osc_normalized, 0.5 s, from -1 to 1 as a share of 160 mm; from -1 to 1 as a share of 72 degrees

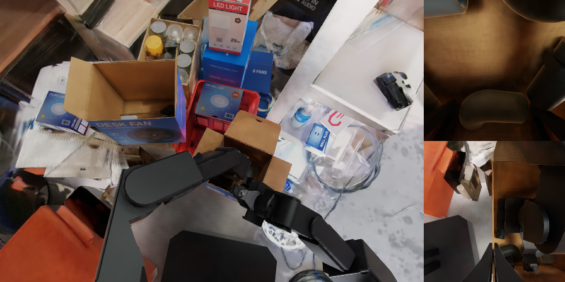R 389 22 305, 16 61 -77, 96 -26 -1, 2. L 475 84 145, 1 31 -95, -96 27 8, 82. Camera 349 86 976, 27 5 -96, 17 -99 0

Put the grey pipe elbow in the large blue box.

[0.000, 0.000, 0.000, 0.000, 0.000, 0.000, 1.00, 0.001, -0.002, -0.003, 0.002, -0.007, 0.002, 0.46]
